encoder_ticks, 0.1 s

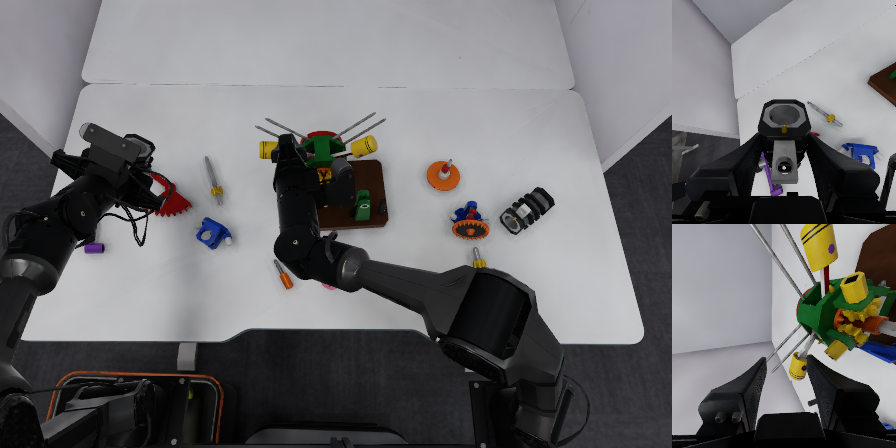R joints 62 120 -84 88 -49 23, 401 74 201, 93 15 -34, -33 -9 -94, 53. L joints 10 76 -45 -12 16 45, 367 342 205, 73 5 -68, -29 -88 -38, 54. Camera -1 3 849, 39 -1 -92, 1 -100 2
2757,3414,1098,3050,1495,2304,53,2160,2918,1541,1907,2228,2565,54

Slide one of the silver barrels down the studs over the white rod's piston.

2793,3506,1028,3042,1396,2463,52,2109,2910,1529,1797,2155,2510,13
